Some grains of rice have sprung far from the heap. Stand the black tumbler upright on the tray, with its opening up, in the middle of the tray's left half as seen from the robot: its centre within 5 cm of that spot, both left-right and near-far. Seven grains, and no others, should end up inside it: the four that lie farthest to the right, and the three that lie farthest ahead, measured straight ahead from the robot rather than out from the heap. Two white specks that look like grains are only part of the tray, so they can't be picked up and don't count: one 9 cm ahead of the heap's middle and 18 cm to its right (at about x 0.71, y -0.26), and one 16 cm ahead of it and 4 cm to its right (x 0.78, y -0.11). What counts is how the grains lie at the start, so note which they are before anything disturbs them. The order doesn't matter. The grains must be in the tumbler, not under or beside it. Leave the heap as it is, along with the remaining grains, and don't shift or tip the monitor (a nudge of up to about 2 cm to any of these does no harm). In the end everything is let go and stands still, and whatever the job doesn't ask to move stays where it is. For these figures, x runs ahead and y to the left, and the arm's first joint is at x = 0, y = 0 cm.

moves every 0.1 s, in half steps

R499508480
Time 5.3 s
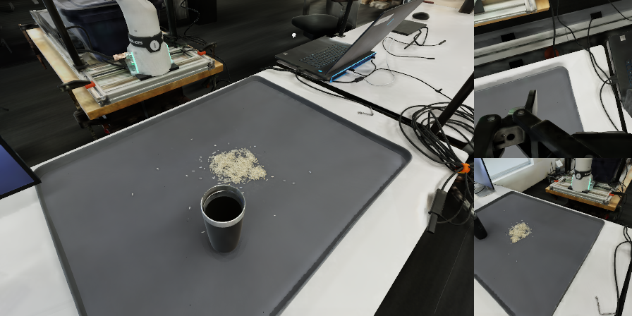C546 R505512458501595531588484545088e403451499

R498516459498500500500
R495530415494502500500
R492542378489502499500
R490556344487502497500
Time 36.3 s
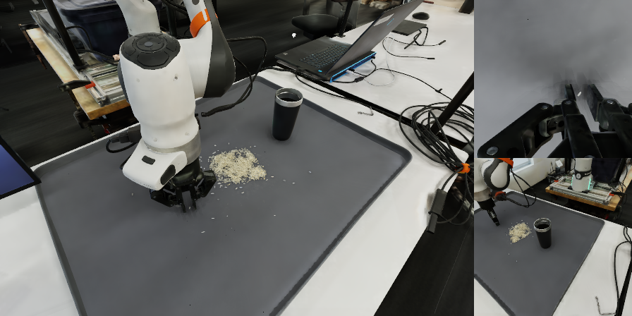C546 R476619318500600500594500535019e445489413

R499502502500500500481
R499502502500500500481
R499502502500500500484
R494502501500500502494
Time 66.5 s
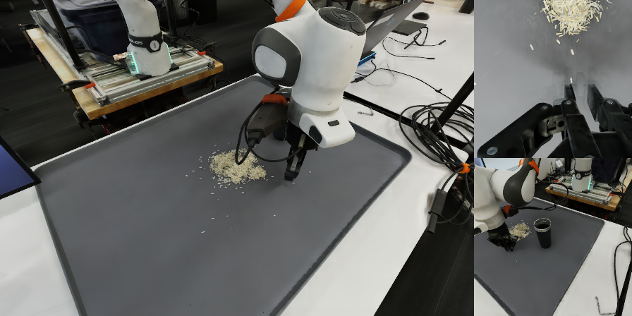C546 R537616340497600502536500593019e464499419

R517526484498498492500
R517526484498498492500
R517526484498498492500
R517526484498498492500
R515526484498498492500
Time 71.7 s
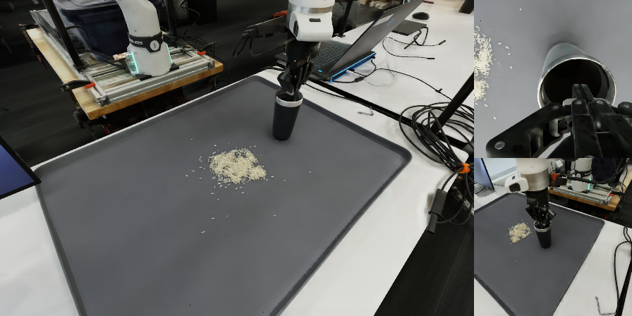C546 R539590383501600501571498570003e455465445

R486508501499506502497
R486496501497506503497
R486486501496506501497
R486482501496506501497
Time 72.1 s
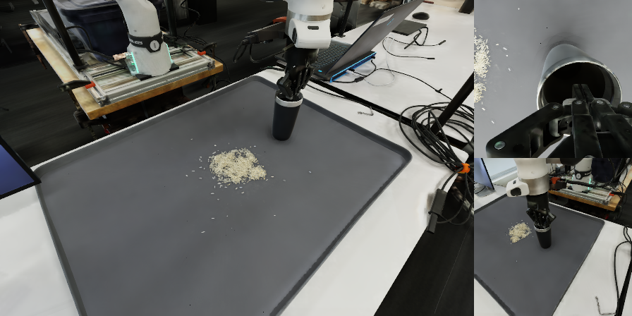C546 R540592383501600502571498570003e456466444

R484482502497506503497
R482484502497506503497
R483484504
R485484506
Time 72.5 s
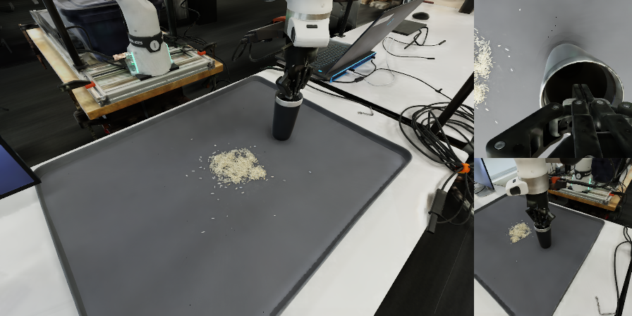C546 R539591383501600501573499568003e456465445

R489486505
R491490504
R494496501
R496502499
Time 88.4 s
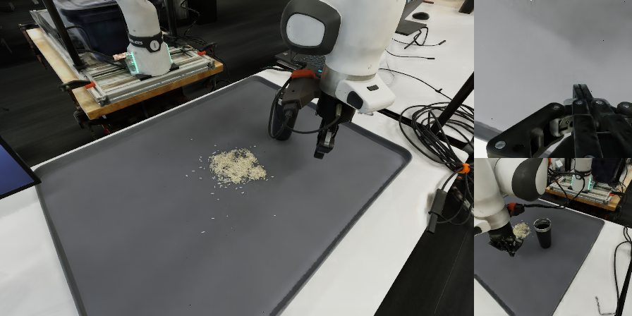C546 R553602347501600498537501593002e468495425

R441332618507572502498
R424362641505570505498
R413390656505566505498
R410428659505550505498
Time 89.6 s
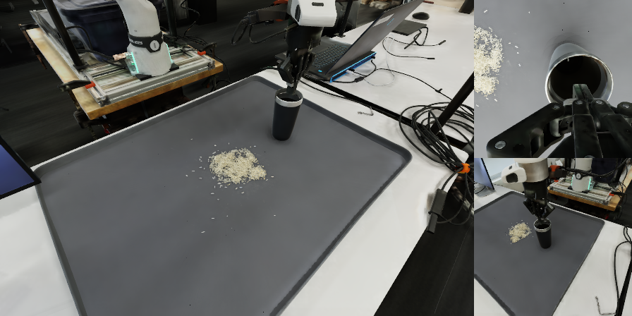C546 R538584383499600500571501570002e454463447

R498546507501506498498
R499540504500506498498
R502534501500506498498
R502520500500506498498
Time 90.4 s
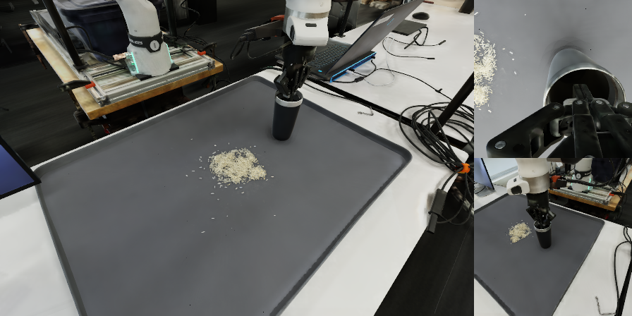C546 R537591383499600501572500570002e456465445

R502494500
R500496502
R501496504
R499496504
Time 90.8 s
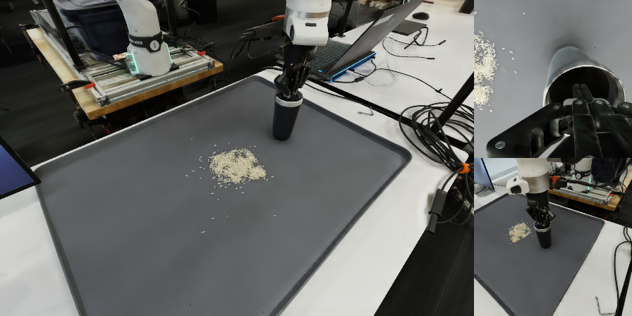C546 R538591383500600500573500568002e456465446

R499496502
R497496503
R497496503
R497496503
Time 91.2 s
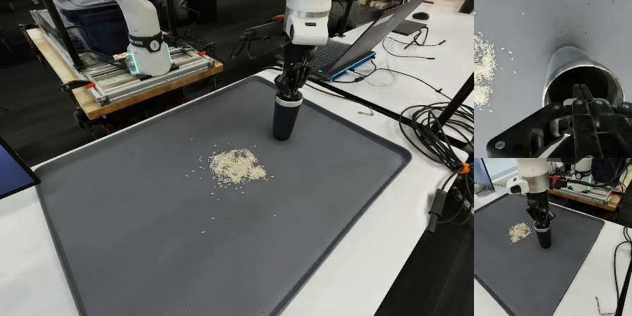C546 R538591383500600500573500568002e456465446

R497498503
hold
hold
hold
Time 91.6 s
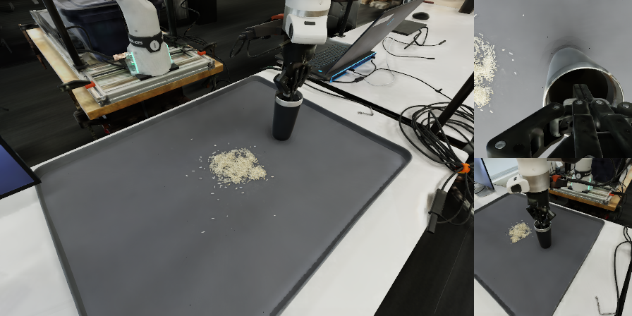C546 R537591384500600500573500568002e456464446

hold
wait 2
R502484500500500500517
R502468500500500500517
R502438500500500500515
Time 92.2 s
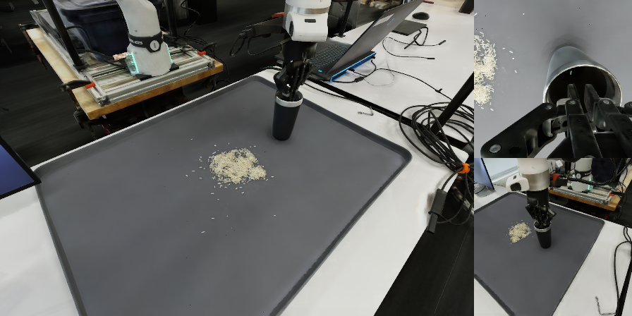C546 R538589383501600500573500568016e455464447

R500414500500500502506
R508408498
R517410496
R544432485
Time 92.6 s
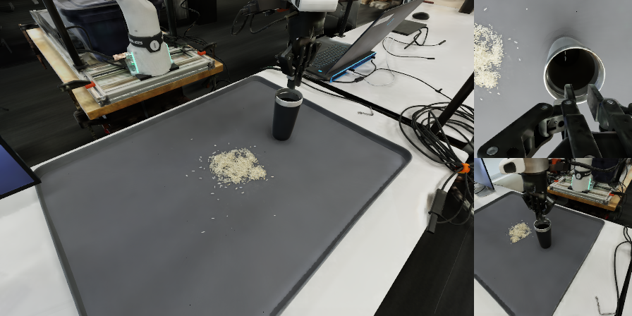C546 R539576382502600498573500568019e452461450

R564454474505500505500
R571474470505500505500
R576492465505500505500
R566504467505500505500
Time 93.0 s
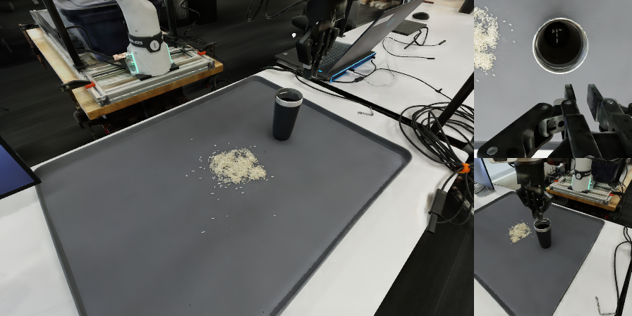C546 R548569379502600498573500569019e455463448

R557508471505502505500
R538510478505502505500
R523508486505502505500
R515508492505502505500
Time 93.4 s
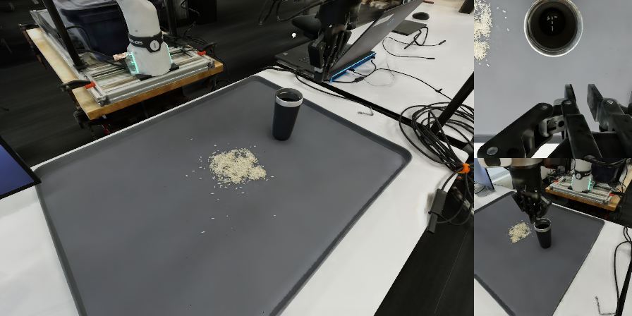C546 R552570377502600498573499569019e458466446

R509506496505502505500
R507506496503502505500
R506506499503502505500
R507506496
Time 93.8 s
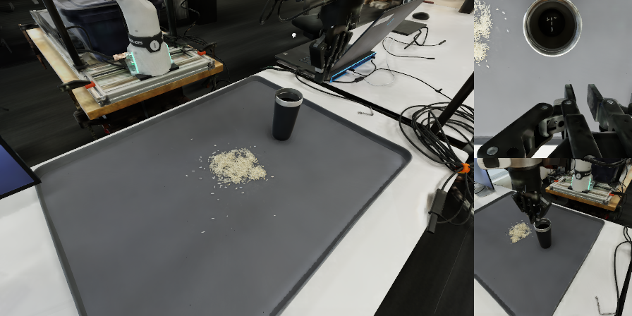C546 R553570377501600500573500568019e459467445

R505506497
R503502495
R499500496
R497498497
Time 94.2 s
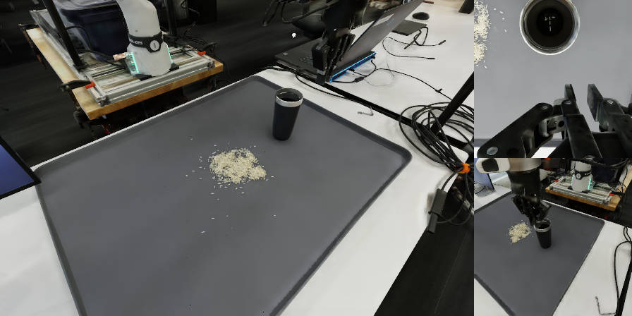C546 R554571376500600501573499568019e460469444

R495498497
R496498499
R496498499
R496498499
R496498499
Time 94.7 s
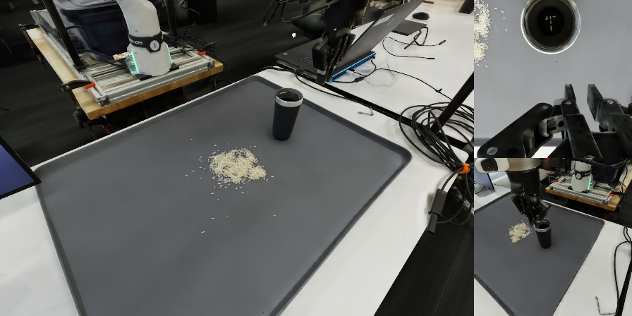C546 R554571376500600500573500568019e460469444

R496498501
hold
hold
hold
R491480506500500500540
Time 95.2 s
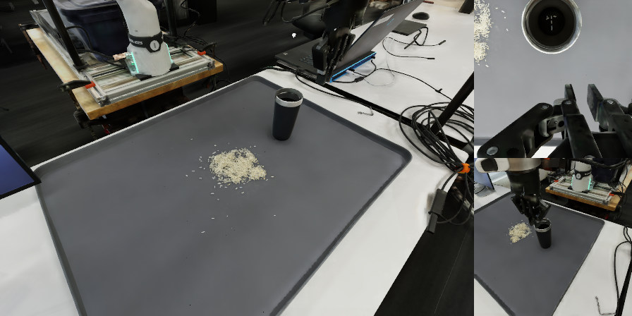C546 R554571376500600500573500568020e460469444

R488460511500500500540
R481428521500500500540
R474404529500500500540
R472406530502500500540
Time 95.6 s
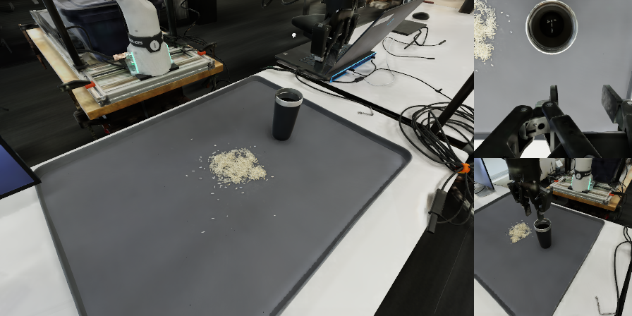C546 R552561378500600500573500568053e458466446

R474418529502500500539
R479452522502500500530
R485482516502500500522
R491500513502500500513
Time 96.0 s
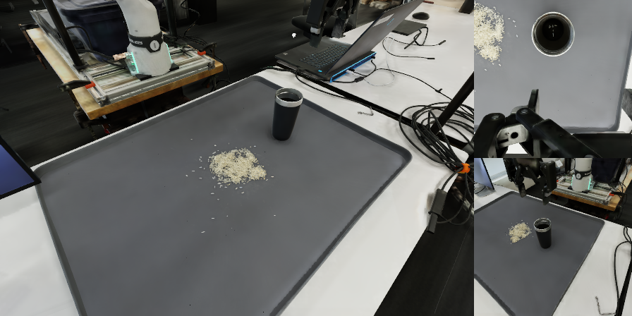C546 R550552380499600499573501568086e454462449

R494508510
R496506509
R498504507
R500502506
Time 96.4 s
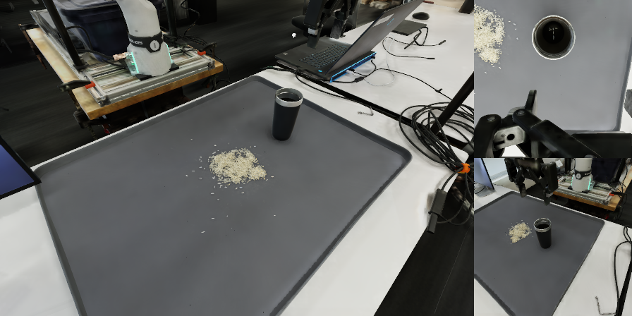C546 R549553380499600500573501568088e454462450

R501500504
R503498503
R502498501
R504500501
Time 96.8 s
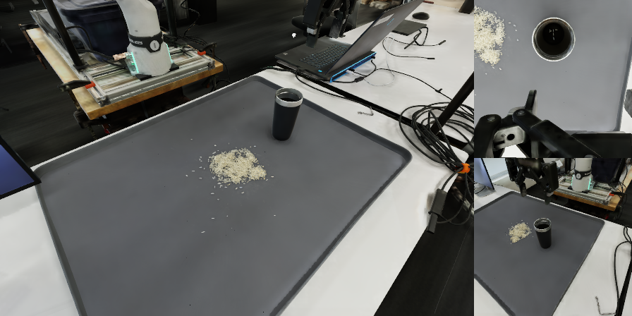C546 R549553381499600500573501568088e454462450

R504500501
R504502499
R503502497
R503502497
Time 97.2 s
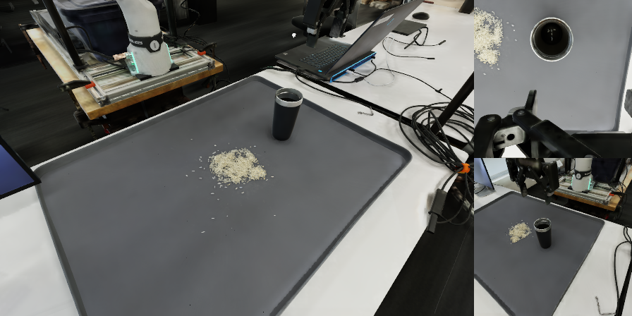C546 R549553381499600500573500568088e453461450

hold
hold
hold
hold
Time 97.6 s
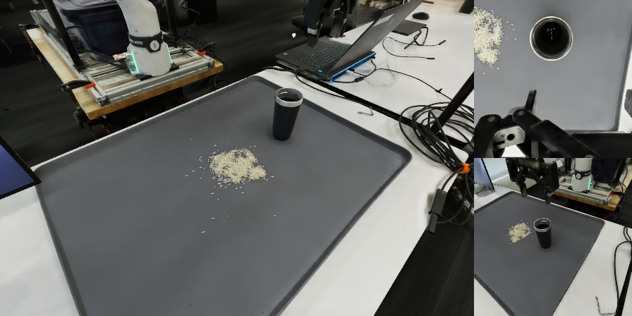C546 R549553381500600500573500568088e453461450

hold
hold
hold
hold
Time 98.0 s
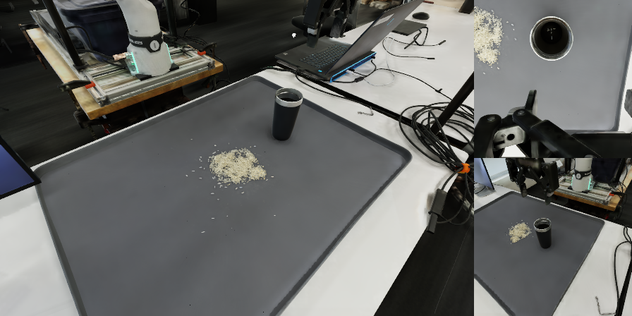C546 R549553381500600500573500568088e453461450

hold
hold
hold
hold
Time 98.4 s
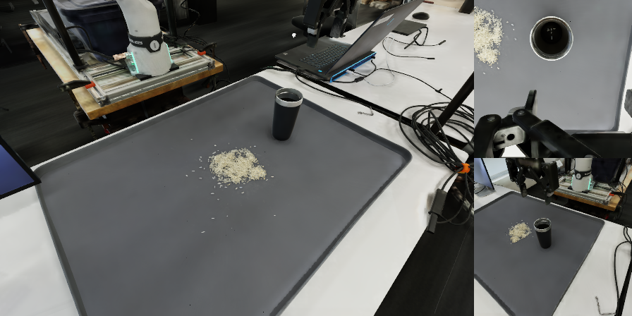C546 R549553381500600500573500568088e453461450

done
